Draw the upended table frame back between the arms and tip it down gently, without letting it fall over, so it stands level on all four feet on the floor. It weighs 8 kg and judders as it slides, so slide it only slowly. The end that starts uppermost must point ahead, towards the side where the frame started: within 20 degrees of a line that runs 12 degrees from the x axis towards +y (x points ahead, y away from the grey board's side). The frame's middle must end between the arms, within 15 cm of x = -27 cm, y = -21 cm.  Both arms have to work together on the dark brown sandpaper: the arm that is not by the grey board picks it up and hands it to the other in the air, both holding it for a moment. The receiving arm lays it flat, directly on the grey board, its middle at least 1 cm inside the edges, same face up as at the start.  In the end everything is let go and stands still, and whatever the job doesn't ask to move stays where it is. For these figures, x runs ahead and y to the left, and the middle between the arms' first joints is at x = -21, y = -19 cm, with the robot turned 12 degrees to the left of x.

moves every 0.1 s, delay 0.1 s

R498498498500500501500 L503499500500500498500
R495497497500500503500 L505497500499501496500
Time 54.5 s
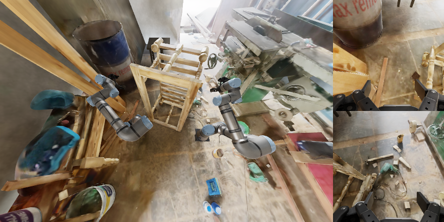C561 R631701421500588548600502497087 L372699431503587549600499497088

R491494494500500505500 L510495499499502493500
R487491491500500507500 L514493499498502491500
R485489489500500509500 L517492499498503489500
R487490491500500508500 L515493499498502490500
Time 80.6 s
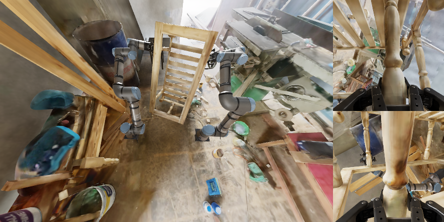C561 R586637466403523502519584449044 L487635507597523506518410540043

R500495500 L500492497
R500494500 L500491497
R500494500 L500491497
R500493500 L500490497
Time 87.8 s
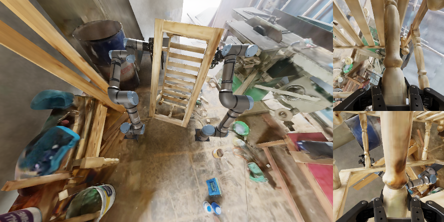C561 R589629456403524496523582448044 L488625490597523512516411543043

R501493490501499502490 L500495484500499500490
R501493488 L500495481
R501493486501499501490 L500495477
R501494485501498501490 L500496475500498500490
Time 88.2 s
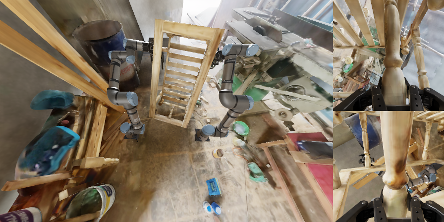C561 R589629454403523495523583448044 L488625487597523512516411543043

R501494485 L500496476
R501493484 L500496475
R501494484 L499497475501498499490
R501494483501499501490 L499497474
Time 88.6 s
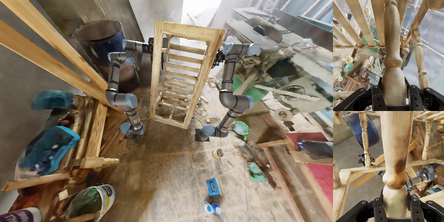C561 R590629450403523493524582448044 L488625482596523514515411544043

R500493485 L500496477501498499490
R500494484 L499496476
R500494484501499501490 L499496476
R500494483 L499496475500498500490
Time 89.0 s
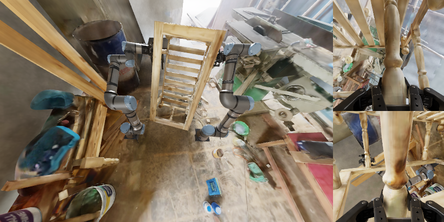C561 R590629447403523492524582449044 L487625477596523515514411544043

R500494484501499501490 L499496476
R499494483 L499496476
R499494483501498501490 L498497475
R499495482 L498497474500498500490
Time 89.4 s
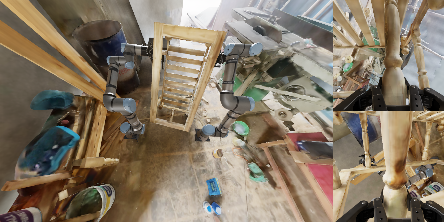C561 R590629443403523491525582449044 L487625471596523517514411544043

R499495483 L498497475
R498494482 L498497475
R498494481501499501490 L498497475
R498494481 L498498474500498499490
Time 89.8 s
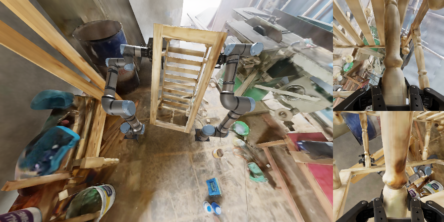C561 R590629440403523489526582449044 L487625467596524518514412545043

R498494482 L498498476
R498494482500499501490 L497497475
R497495482 L497497475
R497495481 L497497474500498500490
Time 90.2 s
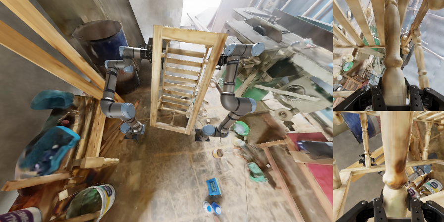C561 R590629435403523488526582449044 L486625461595523519513412545043

R497495482501499501490 L497497476
R497495481 L497497475
R497495481 L497497475
R497495480501499501490 L497498475
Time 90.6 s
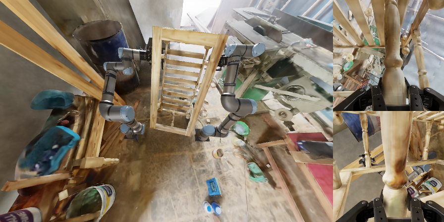C561 R589629431404523486527582449044 L485625455595524520512412546043

R497495482 L497498476500499500490
R496495481 L497499476
R496495481500499501490 L496499476500498500490
R496495480 L496498475
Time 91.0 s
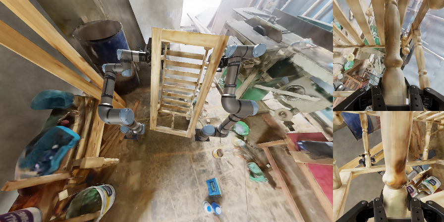C561 R589629427404523485527582449044 L484625450595524521512412546043

R496495481 L496498476
R496496481 L496498476
R496496481501499501490 L496498476
R496496480 L496499475500499499490
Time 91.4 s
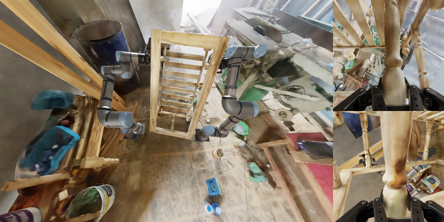C561 R588629422404523484527582449044 L484625444594524522512412546043

R496496481 L496499477
R496496480 L496498476
R496496480 L496498476
R496496479500500501490 L496498475500499499490
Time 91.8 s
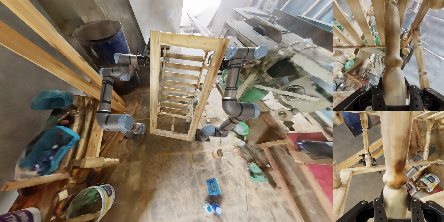C561 R587629419404522483528582450044 L483626439594524523511412546043

R496496481 L496498477
R496496481 L496498476
R495496480500499501490 L496498476
R495496479 L496498476500499500490
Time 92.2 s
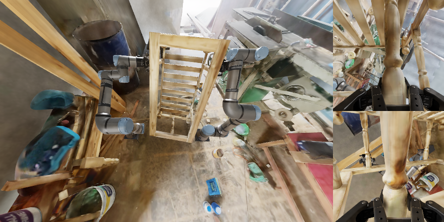C561 R586629413404522482528582450044 L482626433594524523511412547043

R495496480 L496498477
R495496480 L496498477
R495496479 L496499476
R495496479 L496499476
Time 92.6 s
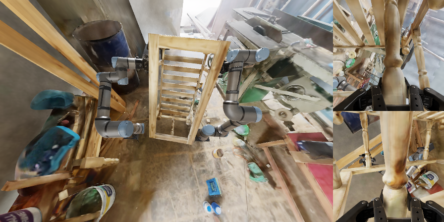C561 R586629409404522481528582450044 L481625429594524524511412547043

R495496480 L496499477500499500490
R495496480 L496499477
R495496480 L496499476
R495496479500500501490 L496499476
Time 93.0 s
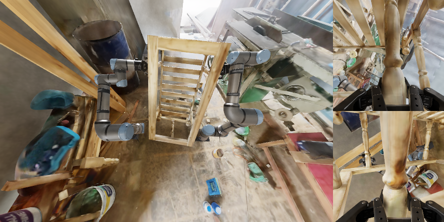C561 R585629404404522481529581450044 L480626423594525525511412547043

R495496480 L496499477
R495497480 L496499477
R495497479 L496499477499500499490
R495497478 L496499476
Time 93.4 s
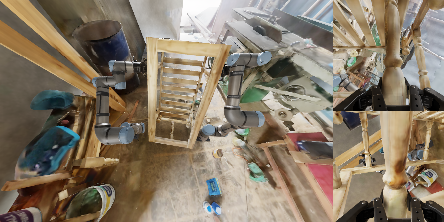C561 R584629399404522480529581450044 L479626418594525525511412547043

R495497479 L497499477
R495498479 L497500477
R495498480 L497500478
R496498480 L497500478
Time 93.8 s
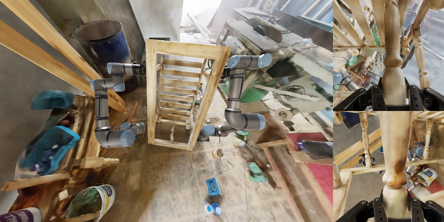C561 R583630394405522480529581449044 L478626412593525525511413548043

R496497481 L497499479
R496497485 L498499483
R496496486 L498499485
R497497487 L498499486
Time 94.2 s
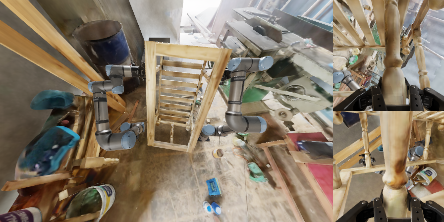C561 R582630389405522480529581449044 L477626407594525525511413548043

R497496488 L498499487
R497496488 L498499487
R497496489500501501490 L498498488
R497496491 L498498489
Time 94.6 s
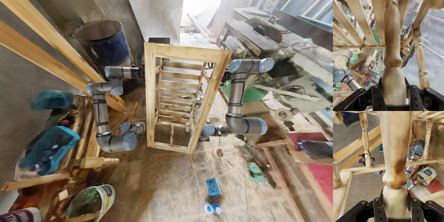C561 R581630386405522480529581449044 L476627404594525525510413548043

R497496491 L498498490
R497497492 L499497492
R498497493 L499497492
R498497494 L499497493
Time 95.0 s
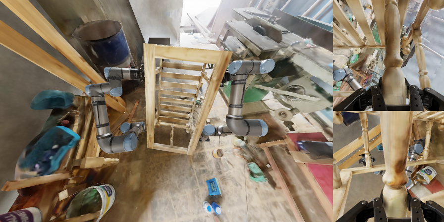C561 R581630383405522480530581449044 L476627401594525525511413548043

R498496494 L499497494
R498496495 L499497494
R498496496 L499497495
R498496496 L500497495
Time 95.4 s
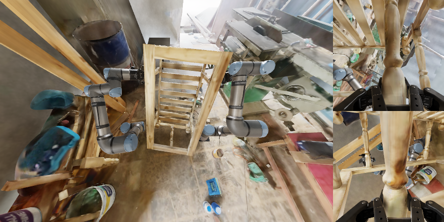C561 R581630382405522480529581449044 L475627400594525525511413548043

R498496497 L500497497
R498496497 L500497497
R498496497 L500497497
R498496497 L500497496
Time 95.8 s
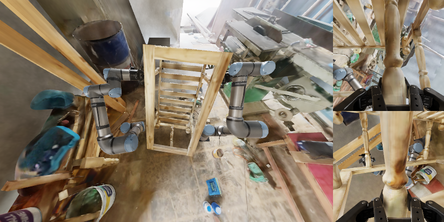C561 R581631381405522480530581449044 L475627399594525525511413548043

R498496497 L500497496
R498496497 L500496496500499499490
R498496497 L500496496
R499496498 L500496497
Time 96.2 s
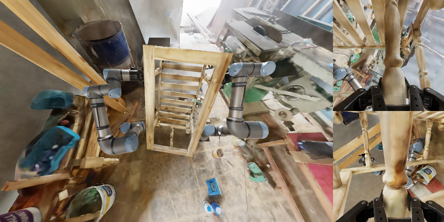C561 R580631380405522480530581449044 L475627398593525525511413548043

R498496498 L500497497
R498496498 L499498497
R498496498 L499498498
R499496499 L500498498
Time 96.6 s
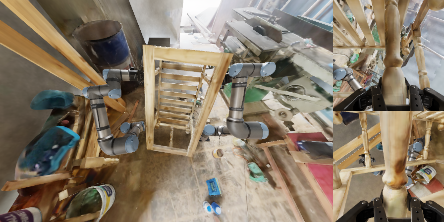C561 R580631379405522480530581449044 L475627397593525526510413548043

R499496500 L500497499
R499496501 L500497500
R499496501 L500497500
R499496501 L500497500
R499496501 L500497500
R499496501 L500497500
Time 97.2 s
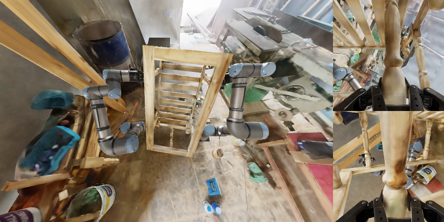C561 R580631379405522480530581449044 L475627397593525526510413548043

R499496501 L500497500
R499496501 L500497500
R499496501 L500497500
R499496501 L500497500
R499496501 L500497501
R499496501 L500497501
R499496500 L500497500
R499496499 L500498499
R498498496 L500499495
R498499493 L499501493
R497500489 L499503490
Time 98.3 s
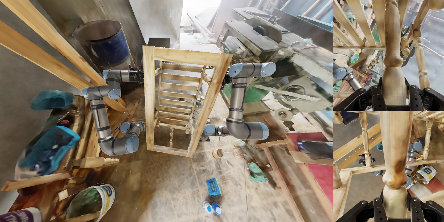C561 R580631378405522480530581449044 L475628396593525526510413548043

R497501487 L498504488
R497500488 L498503489
R497500488 L498503489
R497500489 L499503489500501499490
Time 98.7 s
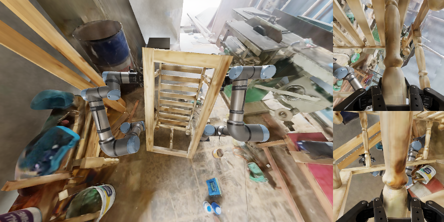C561 R580632375405522480530581449044 L475629393593525526510413548043

R497500489 L499503490
R498499492 L499502492
R498500493 L499502493
R498500494 L499502494
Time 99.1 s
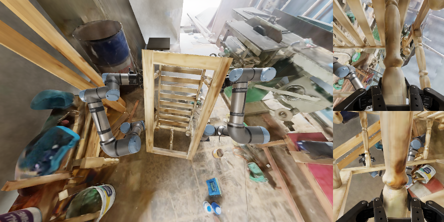C561 R579633372405522480530581449044 L474630391594525525511413548043

R498500494 L499502495
R498500495 L499502496
R498500496 L499502497
R498500497500501502490 L499502498
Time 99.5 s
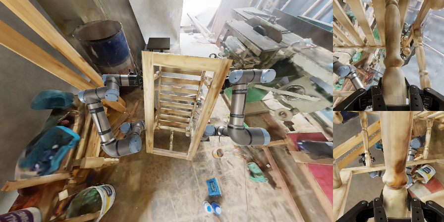C561 R579634371405522480530581449044 L474632389594525524511413548043

R499500498 L500501499
R499500499 L500502500
R499500500 L500502501
L500502501
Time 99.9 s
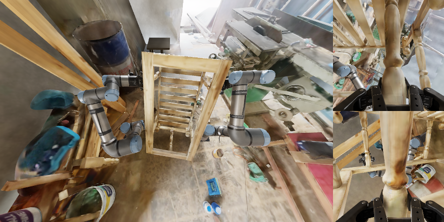C561 R579635370405522479529581449044 L474632388594525524511413548043

R499500501 L500502502
L500502502
R499499502 L500502502
R499499502 L500501502
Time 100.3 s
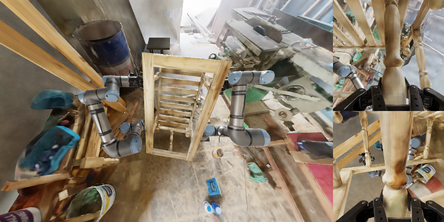C561 R579636370405521479529581449044 L474633388594525525511413548043

R499499502 L500501502
R499498501
R499498501 L500500501
R499498501
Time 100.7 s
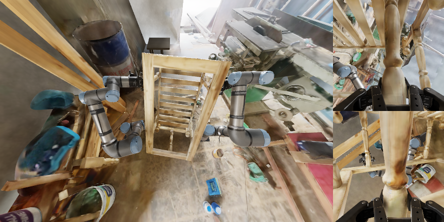C561 R579637370405521479529581449044 L474634389594525525511413548043

R499498501 L500500501
R499498501500501501514 L499500501499499499514
R499499501 L499501502
L499500502
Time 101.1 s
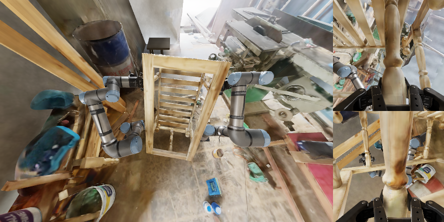C561 R579637370404521479529581448044 L474634388594525525511413548043

R499499500 L499500502
L498503502499500500496
R500501500501500500493 L498503503499500501493
L498504503
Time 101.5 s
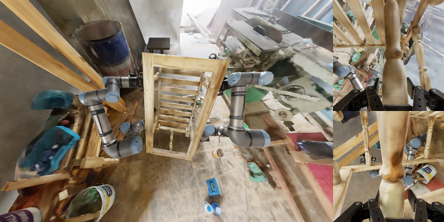C561 R579637370404520480528581448058 L474634388594524525510413548057

R501502499 L498504504
R501502499 L497504504498500501505
R502500499 L497504504
R500500500500500500500 L500500500500500500500
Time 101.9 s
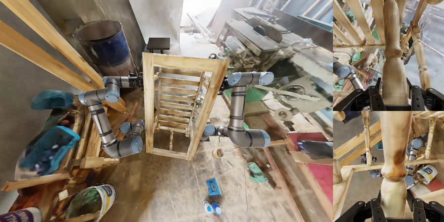C561 R579636370404520481527582449052 L474633388594524525510412547050

hold
hold
hold
L500502501
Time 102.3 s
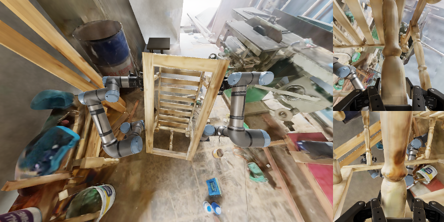C561 R579636370404520481527582449051 L474633388594524525510412546053

L499503501
L499503502
L499502501
L499502502
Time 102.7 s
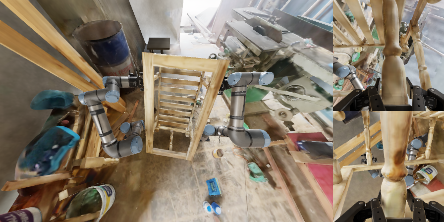C561 R579636370404520481527582449051 L474633388594524525510412547053

L499502502
L499502502
L499502502
L499502502
L499502501
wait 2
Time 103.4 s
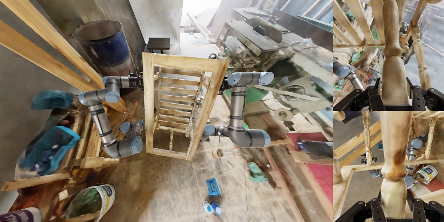C561 R579636370404520481527582449051 L474633388594524525510412547053

hold
hold
hold
hold
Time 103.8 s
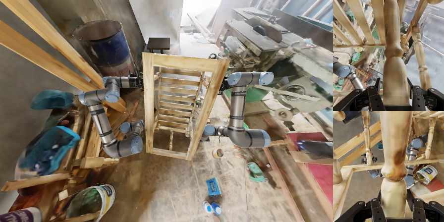C561 R579636370404520481527582449051 L474634388594524525510412547053

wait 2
R500500500 L500499501
R500500501
R501500502 L501500502
R501500503 L501500503
R501500506499500500500 L501500505
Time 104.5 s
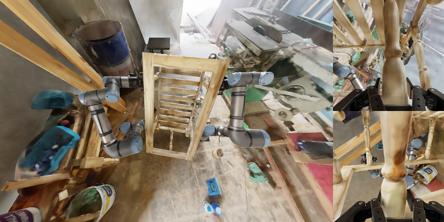C561 R578636370404520481527582449051 L474633388594524525510412547053

R502500507 L502501507499500500500
R502500510 L502501509498500500500
R502501512498500500500 L503502512
R503501515 L503502515497500500500
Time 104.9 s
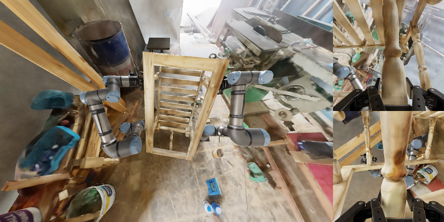C561 R579636372404520481527581448051 L474633390594524525510413547053

R504501518497500500500 L504502518497501501500
R504502521497500500500 L504502521497501501500
R504502522497500500500 L505502522497501501500
R504502519 L504502520497500500500
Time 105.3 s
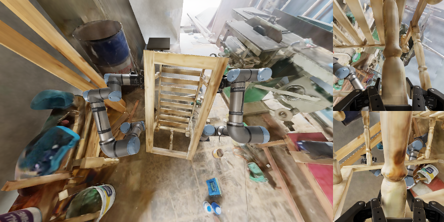C561 R579637376404519480527580447051 L475633394594525525510413549053

R504502520497500500500 L504503520497500500500
R504502520 L504503520497500500500
R504502518497500501500 L504503518
R504502519 L504503519497500500500
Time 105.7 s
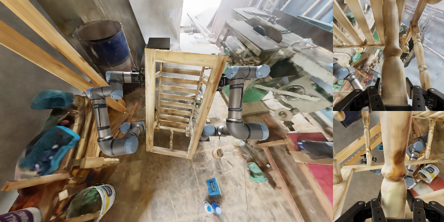C561 R580637382404518480527579445051 L476634399594526524511415551053

R504503519497499501500 L505504520497500500500
R504502517 L504503518497500500500
R504503518 L504504518497500501500
R504503518498500500500 L504504518497500501500
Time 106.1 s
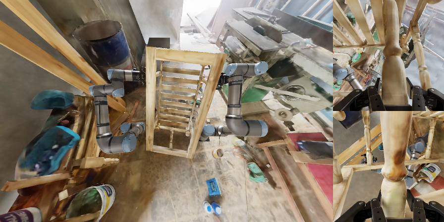C561 R581637386404517480526578443051 L477634403593527523511416553053

R504503517 L504503517
R504503516498500500500 L504502517498500500500
R504503515 L504502516498500500500
R504503514497500500500 L504502515
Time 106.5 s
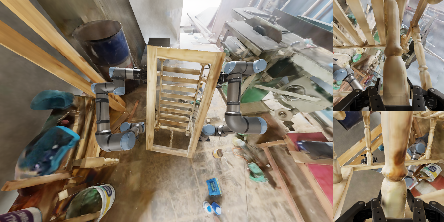C561 R582638391404516479526577442051 L477635409593528523511417555053

R504503513 L504502513498500500500
R503503512 L503502512
R503502511 L503501511
R503502509498499500500 L503501510498501500500
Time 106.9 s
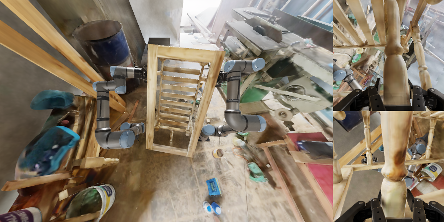C561 R582639394403516479525576440052 L478636412593528523511418556053

R503502508 L503501509
R503502507 L502501507
R502502506 L502501506
R502502505 L502501505
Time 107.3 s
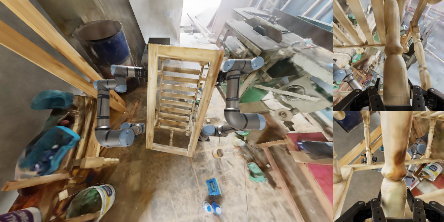C561 R583639397403515479525575439052 L479636414593529522512419557053

R502502504 L502501504
R502501504 L502501504499500500500
R502501504 L502501504
R502501503499500500500 L502501504
